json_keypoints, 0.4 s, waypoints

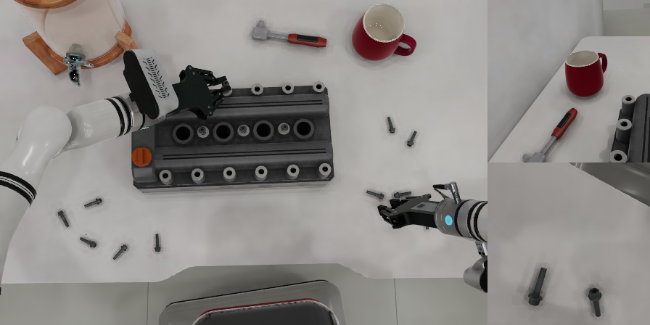R 235 -260 52, 23 36 -90, -36 90 26, 22. L 466 20 131, 36 -74 -57, -93 -32 -17, 12. Camera 160 12 972, 20 -2 -98, -10 -99 0
{"right": {"points": [206.9, -303.2, 160.3, 242.6, -278.9, 46.4, 227.7, -241.5, 57.4]}, "left": {"points": [423.4, 109.1, 198.6, 451.3, 14.9, 128.0, 480.9, 24.9, 133.4]}}

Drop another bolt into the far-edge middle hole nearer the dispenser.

{"right": {"points": [201.8, -290.1, 156.1, 246.1, -281.7, 42.9, 223.9, -245.2, 44.9]}, "left": {"points": [416.0, 109.7, 181.3, 459.8, 14.4, 122.2, 477.3, 24.0, 122.9]}}
